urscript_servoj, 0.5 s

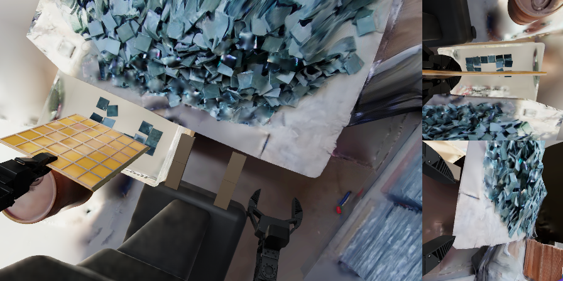R joints 47 -12 2 -115 -5 9 1, 260 -245 121, 81 9 -58, 13 -99 3, 94. L joints 92 40 31 -144 134 -14 30, 122 385 205, 39 -3 -92, 92 -6 39, 6. Camera 342 -91 938, -2 9 -100, 35 -93 -9
servoj([0.8266, -0.2087, 0.0298, -2.0083, -0.0929, 0.1516, 0.0152]) # right
rq_move(0) # right
servoj([1.5998, 0.6972, 0.5437, -2.5163, 2.3368, -0.2370, 0.5317]) # left
rq_move(240) # left

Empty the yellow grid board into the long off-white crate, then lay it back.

servoj([1.7762, 0.5674, 0.5608, -2.4144, 2.1334, 0.0600, 0.0089]) # left
rq_move(255) # left
